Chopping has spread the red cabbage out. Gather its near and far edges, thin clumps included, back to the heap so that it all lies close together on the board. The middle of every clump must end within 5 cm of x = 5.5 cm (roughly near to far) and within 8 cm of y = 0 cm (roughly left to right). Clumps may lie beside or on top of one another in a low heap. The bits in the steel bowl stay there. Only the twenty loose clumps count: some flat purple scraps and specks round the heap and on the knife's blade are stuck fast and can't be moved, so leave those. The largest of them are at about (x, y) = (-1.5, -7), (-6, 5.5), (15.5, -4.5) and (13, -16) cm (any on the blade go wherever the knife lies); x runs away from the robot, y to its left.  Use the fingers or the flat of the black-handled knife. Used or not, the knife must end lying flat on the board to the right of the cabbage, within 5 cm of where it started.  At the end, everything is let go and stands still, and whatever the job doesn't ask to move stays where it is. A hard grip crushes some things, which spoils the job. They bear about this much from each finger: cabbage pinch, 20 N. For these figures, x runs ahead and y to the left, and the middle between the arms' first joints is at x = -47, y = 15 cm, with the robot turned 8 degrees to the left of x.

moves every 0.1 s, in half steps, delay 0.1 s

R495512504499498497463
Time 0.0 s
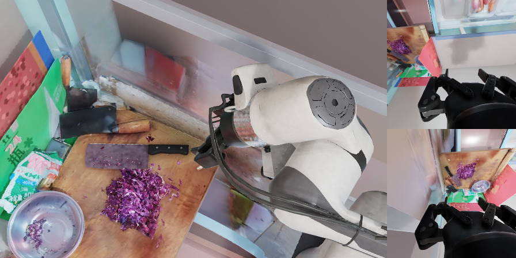C566 R507713343455585525451500413088e632675256 L436716206455587521452496412088e576675149

R491522511500496496463
R481544521498492492465
R472562532497488489476
R464578542497486485486
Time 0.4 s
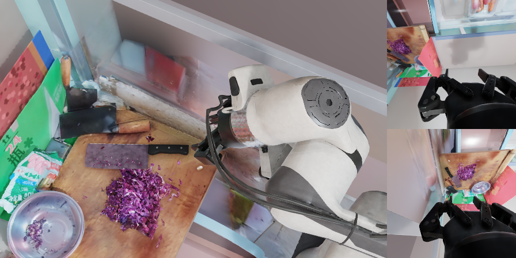C566 R506716343456586524452501412060e631672257 L436716206455587521452496412088e576675149

R459586548496484484500
R457582547496484484500
R456582549497482482500
R455578550497482482500
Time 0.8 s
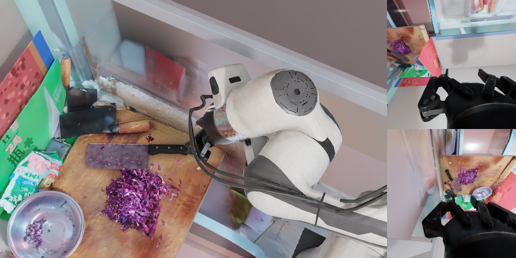C566 R502729348461590520458501409051e623663265 L436716206455587521452496412088e576675149

R456574553497482482500
R455574555497482482500
R454578557497482482500
R452578556498482483500
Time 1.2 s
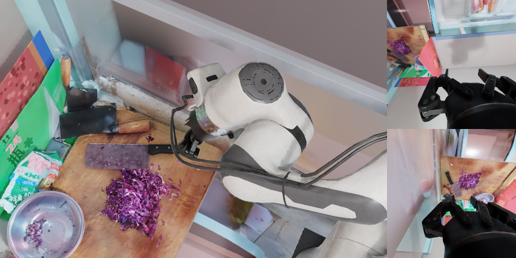C566 R497741353467593514465502406051e612655275 L436716206455587521452496412088e576675149

R452580556498482483500
R452582556498482480500
R453582554497482482500
R451584553497484482500
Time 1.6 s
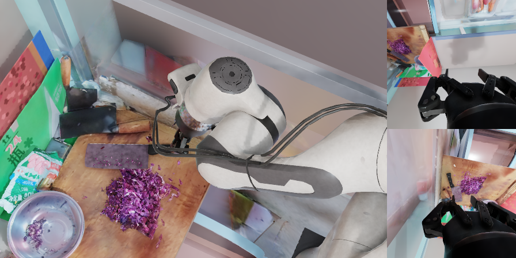C566 R493753358474596510473503404051e598649285 L436716206455587521452496412088e576675149

R451586550496484484500
R450586547497484485500
R450588547497484485500
R450588547497484485500
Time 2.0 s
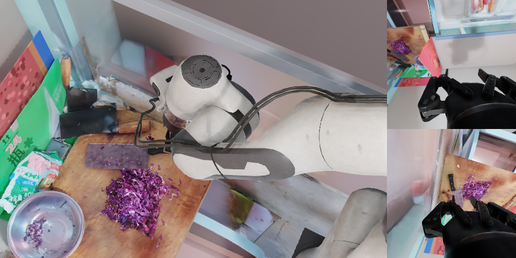C566 R488766363482598507480503402051e581647294 L436716206455587521452496412088e576675149

R453588547496484484500
R453590547496484484500
R454590545497484485500
R456584541496484486500
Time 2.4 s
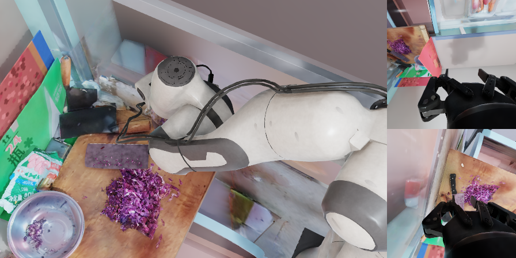C566 R484779367489599503488502401051e565649301 L436716206455587521452496412088e576675149

R462562534499488490500
R465550528500490493500
R467540525499492495500
R471536523499492495500
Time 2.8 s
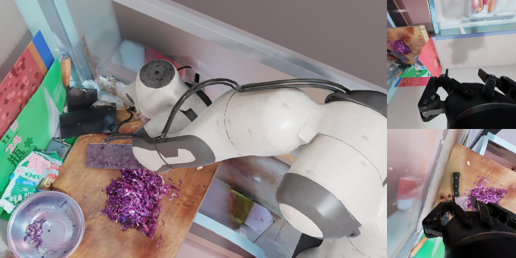C566 R480789370496600502493501400051e552653306 L436716206455587521452496412088e576675149

R474532522498492496500
R477528519498494496500
R481520517
R484516516
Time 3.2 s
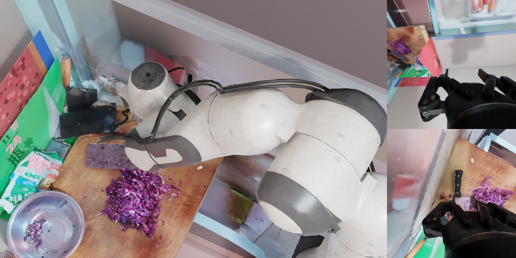C566 R478794372498600501496501400051e546656307 L436716206455587521452496412088e576675149

R485514514498496499500
R485514514497496498500
R485516514497494498500
R486514513
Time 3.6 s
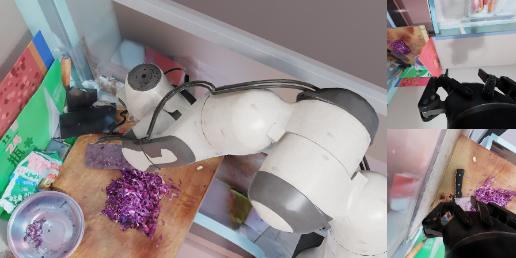C566 R477796372500600501497501400051e544657308 L436716206455587521452496412088e576675149

R489510512
R491504511
R491500511
R492498509
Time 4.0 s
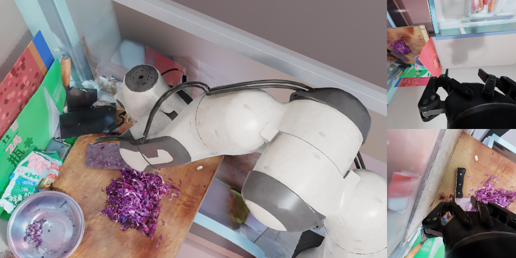C566 R476798373500600501499501400051e542658309 L436716206455587521452496412088e576675149

R495498509
R499500509
R501500510
R504500509
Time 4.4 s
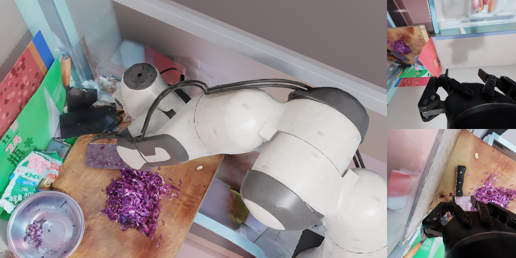C566 R475798373500600500499500400051e541659310 L436716206455587521452496412088e576675149

R506500510
R506500510
R507500508
R503500502500500488500
R500500496500502479500
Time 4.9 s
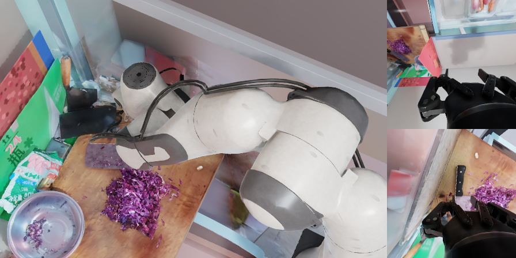C566 R475798373500600499499499400051e541659310 L436716206455587521452496412088e576675149

R501504498501502466500
R503508499503504455500
R508516502504506449500
R511522509506506446500
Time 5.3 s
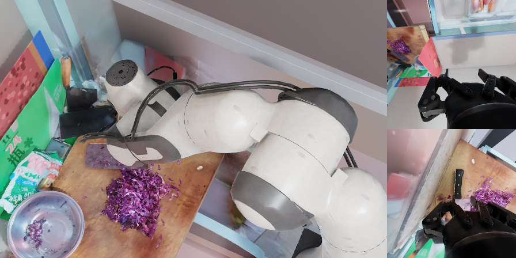C566 R476798372514599496500496400051e537662310 L436716206455587521452496412088e576675149

R513530514508506449500
R514534520511506453500
R510536519512506468500
R504536516512506479500
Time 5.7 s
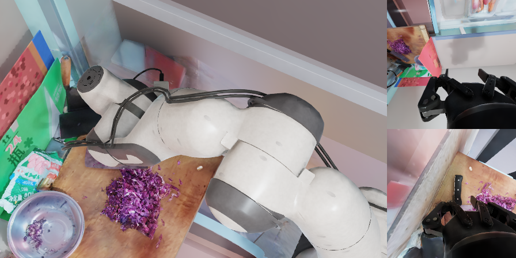C566 R479802372536593495498495400051e528669312 L436716206455587521452496412088e576675149

R502522513511504488500
R502516508509504492500
R501510505510504494500
R500506504510504494500
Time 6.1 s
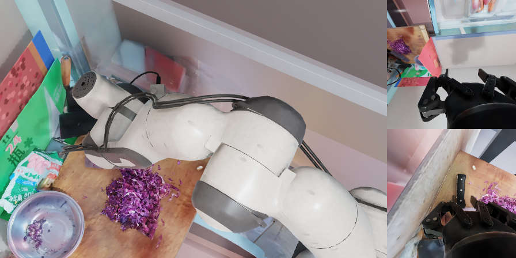C566 R479807373540591495498496400051e523674313 L436716206455587521452496412088e576675149

R501508503510504494500
R498510503509504496500
R498512503509504496500
R498512503511504497500
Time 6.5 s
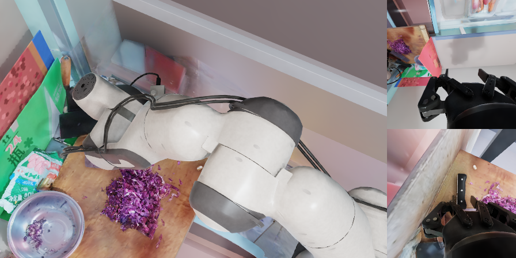C566 R480809373541591495497496400051e522675313 L436716206455587521452496412088e576675149

R496510502510504499500
R496510502510504499500
R494506503510504499500
R491504504510504499500
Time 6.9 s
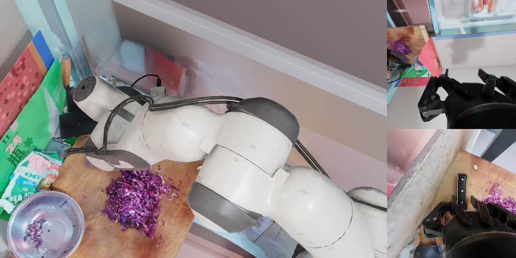C566 R480811373542590495497495400051e522676313 L436716206455587521452496412088e576675149

R491502504512504500500
R492500502509504501500
R495500501509504501500
R495500501509504501500
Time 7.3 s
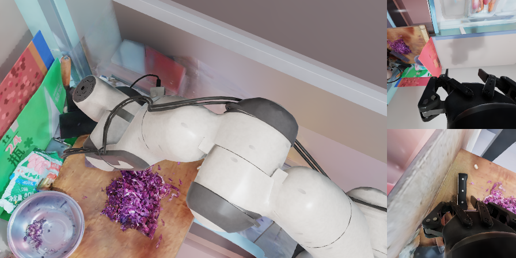C566 R480811373543590495497496400051e521676314 L436716206455587521452496412088e576675149

R495500501509502501500
R497500501507500500500
hold
hold
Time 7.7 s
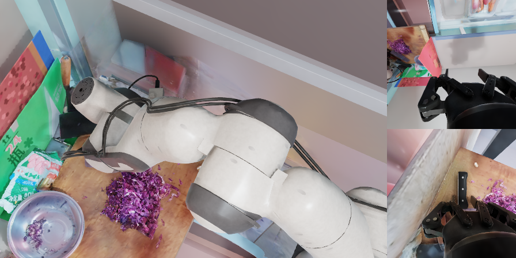C566 R479811374542591497496499400051e521676313 L436716206455587521452496412088e576675149

R506500501
R506500501
R506500501
R504498500
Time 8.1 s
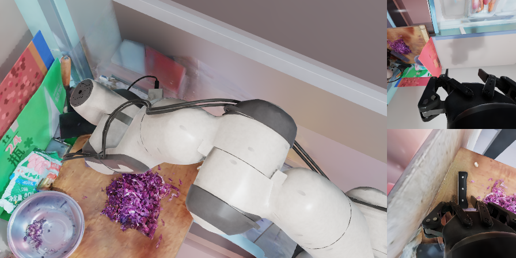C566 R479811374542591498496500400051e521676313 L436716206455587521452496412088e576675149

R501498498
hold
hold
hold
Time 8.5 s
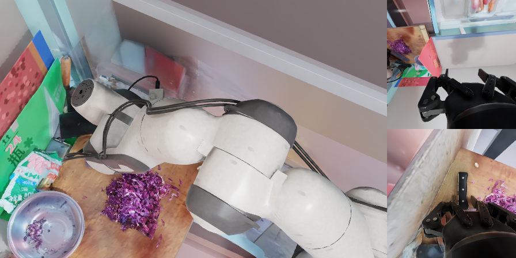C566 R479811374543590498496500400051e521676313 L436716206455587521452496412088e576675149

hold
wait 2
R501498498500500500460
R501498498500500500460
R501498498500500500460
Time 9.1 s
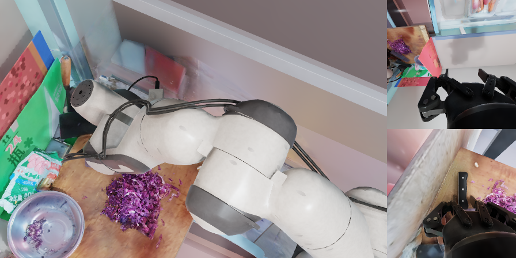C566 R479811374543590498496500400042e521676313 L436716206455587521452496412088e576675149

R501498498500500500463
R501498498500500500470
R501498498500500500470
R501498498500500500470
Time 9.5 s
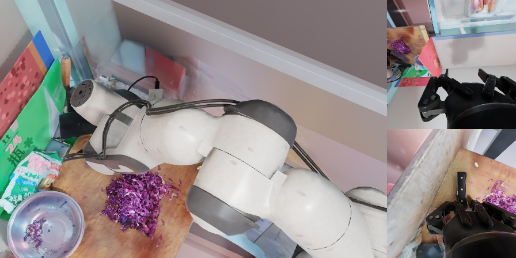C566 R479811374543590498496500400031e521676313 L436716206455587521452496412088e576675149

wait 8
R501490503
R501480503
R505468507
R508456509
R513456510
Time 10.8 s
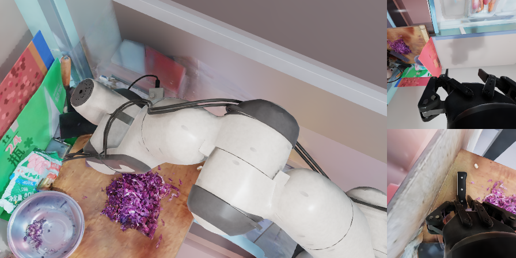C566 R479809374542591499496501400031e522675312 L436716206455587521452496412088e576675149

R516458509
R514470503
R512482500
R509490496
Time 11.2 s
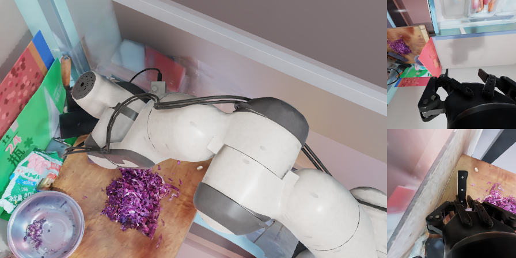C566 R480805376541591500496502400031e524672312 L436716206455587521452496412088e576675149

R507494495
R506494497
R506494497
R505496496
R503496499
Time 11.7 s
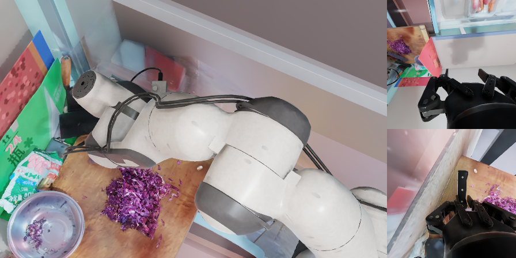C566 R481804376542591499496501400031e525672312 L436716206455587521452496412088e576675149

hold
R496498502
R496500502
R495500504
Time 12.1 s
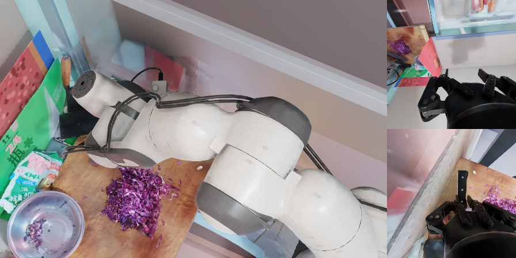C566 R482803375543590498496500400031e525672312 L436716206455587521452496412088e576675149

R495502504
R495502504
R495502504
R496502502
R497504501
R496504500
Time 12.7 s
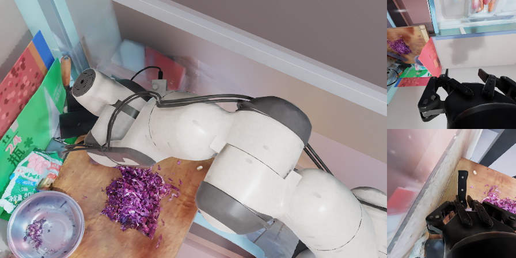C566 R482803376543590498496500400031e525672312 L436716206455587521452496412088e576675149

R498504499
R498504499
R498504499
R498504499
R498504499
R500504500
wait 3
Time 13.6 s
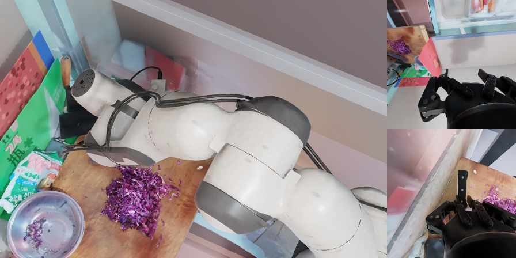C566 R481803376543590498496500400031e525672312 L436716206455587521452496412088e576675149

hold
R506496497500504500490
R510490494
R520484489500510500490
R531478483500514500490
R539472476499518502490
R545468470501520503490
R550466464501522503490
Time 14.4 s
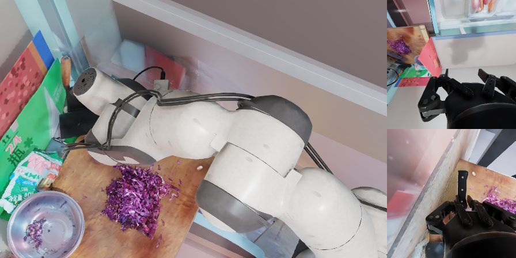C566 R484803375544590497492500400031e526671312 L436716206455587521452496412088e576675149

R551466460500524504490
R552468458500524504490
R552472458500524504490
R553474456500524504490
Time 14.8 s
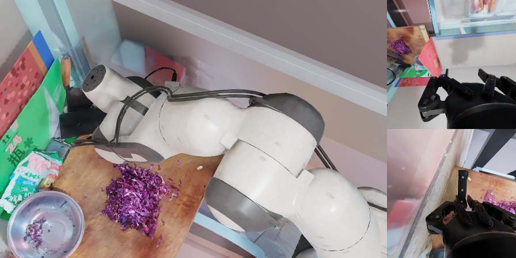C566 R489800373544590493483501401031e529668311 L436716206455587521452496412088e576675149

R553478456500524504490
R554480455500526504490
R553480456499526506490
R553482456499524506490
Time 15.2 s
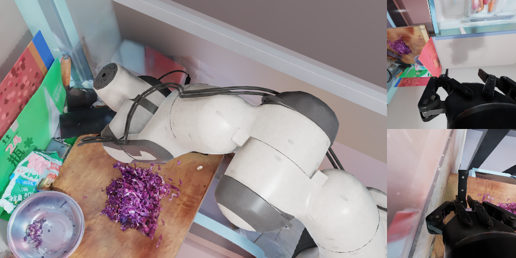C566 R495799369543589489474501404031e533664311 L436716206455587521452496412088e576675149

R552484458500522507490
R551490460500520507490
R549496459500518507490
R548504461502518508490
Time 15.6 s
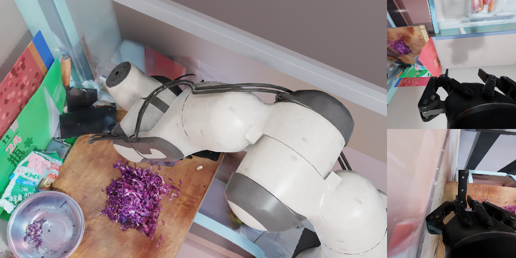C566 R502798366543589485466500406031e537662310 L436716206455587521452496412088e576675149

R547512462502516508490
R544518463502516508490
R544522463502516508490
R540524463502516508490
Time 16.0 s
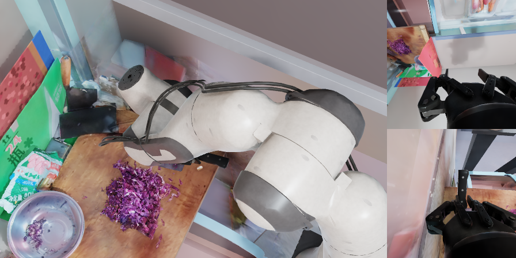C566 R507800363542589482461500408031e540660309 L436716206455587521452496412088e576675149

R537524464502516508490
R533526466503516506490
R530526469503516506490
R522520473503512506490
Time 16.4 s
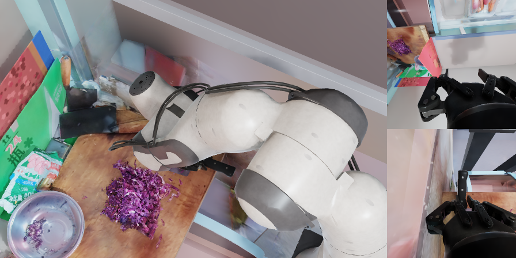C566 R511804360541589481456501410031e540659309 L436716206455587521452496412088e576675149

R518520476503512506490
R516520479503510506490
R513518482501510505490
R513518482501510505490
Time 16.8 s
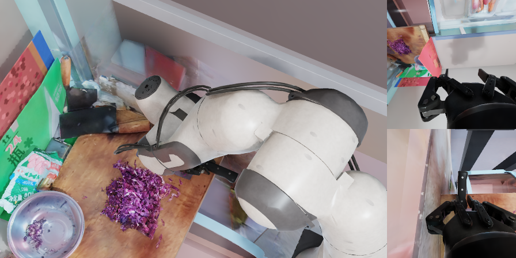C566 R513806358540589480453500412031e540659310 L436716206455587521452496412088e576675149

R512520484501510505490
R510522487503508506490
R509522489502506504490
R509522489502506504490
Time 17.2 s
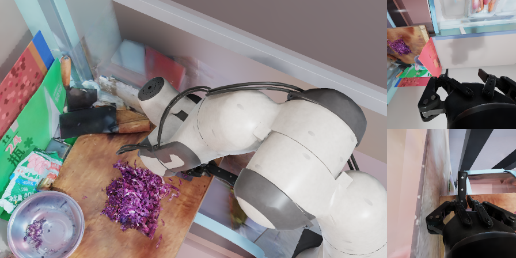C566 R514808357539590479452500412031e540660310 L436716206455587521452496412088e576675149

R506520490502506504490
R506520490502506504490
R505518491502506504490
R505514491502504504490
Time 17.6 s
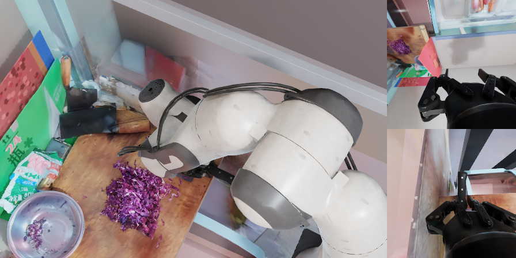C566 R514809357539590479451500413031e539660310 L436716206455587521452496412088e576675149

R505512491501504505490
R505510491501504505490
R505508491501504505490
R505508491501504505490
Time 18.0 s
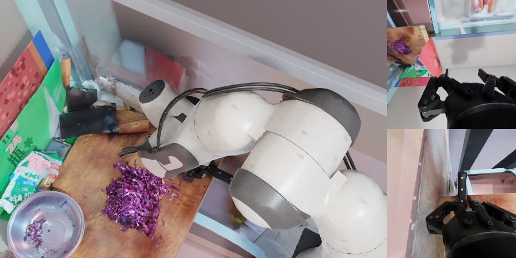C566 R514810357539590479451500413031e538661310 L436716206455587521452496412088e576675149

R505506491502504504490
R504504493
R503500495
R500496496
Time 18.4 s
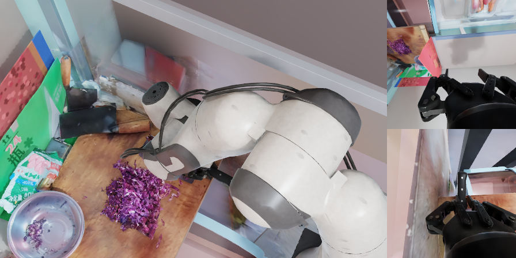C566 R514811356537590479450500413031e539661310 L436716206455587521452496412088e576675149

R500496496
R500496496
R500496496
hold
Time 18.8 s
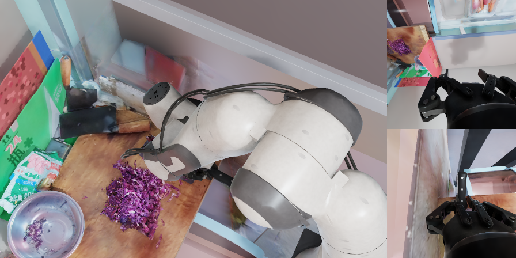C566 R515811356537590479449500414031e539660310 L436716206455587521452496412088e576675149

hold
R497496501
R497498501
R496498502
R497498501
R497498501
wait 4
